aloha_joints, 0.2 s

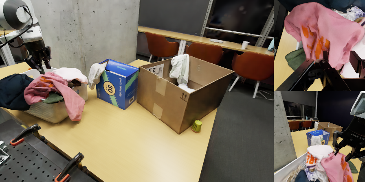R joints 10 12 19 -129 -10 150 102, 514 280 284, 16 7 -98, 90 40 17, 44. Camera 169 -445 612, 73 43 -52, 54 -84 7
[0.166, 0.208, 0.330, -2.252, -0.179, 2.617, 1.782, 0.50]

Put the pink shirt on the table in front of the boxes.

[0.167, 0.214, 0.327, -2.259, -0.185, 2.630, 1.786, 0.50]
